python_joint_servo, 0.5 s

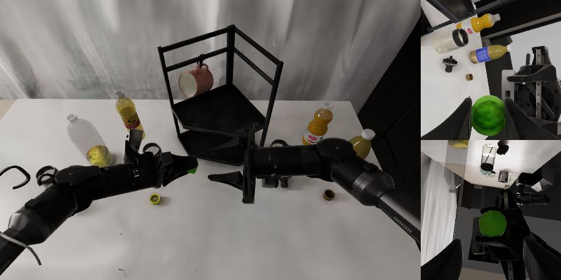R joints 23 87 -60 85 61 61, 273 13 288, 9 96 -27, -98 4 -18, 56. L joints -12 70 -41 -89 50 38, 277 74 276, 44 -85 -31, -17 -41 90, 31. Camera 2 1 717, 62 5 -79, 5 -100 -3
right.servo_j([0.409, 1.515, -1.046, 1.483, 1.057, 1.065])
right.gripper.move(0.056)
left.servo_j([-0.210, 1.222, -0.715, -1.560, 0.864, 0.664])
left.gripper.move(0.031)

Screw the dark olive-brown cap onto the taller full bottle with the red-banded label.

right.servo_j([0.414, 1.518, -1.051, 1.490, 1.056, 1.067])
right.gripper.move(0.055)
left.servo_j([-0.207, 1.218, -0.716, -1.566, 0.871, 0.668])
left.gripper.move(0.027)
